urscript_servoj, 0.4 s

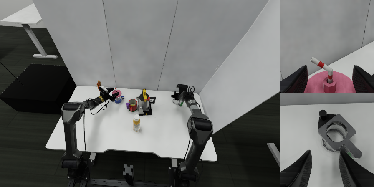R joints 0 117 -88 -1 29 -2, 534 -327 143, 61 0 -79, 0 -100 0, 35. L joints 3 128 -70 51 -59 -27, 540 190 139, 77 -63 -13, -63 -77 0, 60. Camera -116 -43 938, 63 3 -77, 8 -100 3
servoj([-0.0083, 2.0423, -1.5430, -0.0234, 0.5140, -0.0395]) # right
rq_move(166) # right
servoj([0.0578, 2.2383, -1.2209, 0.8987, -1.0261, -0.4659]) # left
rq_move(105) # left

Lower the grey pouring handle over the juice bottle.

servoj([-0.1264, 2.1645, -1.5514, -0.0100, 0.5395, -0.0712]) # right
rq_move(169) # right
rq_move(103) # left
